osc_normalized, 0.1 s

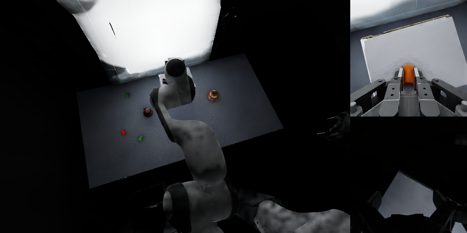R 338 -555 261, 14 9 -99, -53 85 0, 85. L 802 30 192, 33 -9 -94, -26 -96 0, 16. Camera 356 166 1009, 30 -9 -95, -29 -96 0

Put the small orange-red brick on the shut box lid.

[0.000, 0.000, 0.000, 0.000, 0.000, 0.000, -1.00, 0.000, 0.000, 0.000, 0.000, 0.000, 0.000, 0.99]
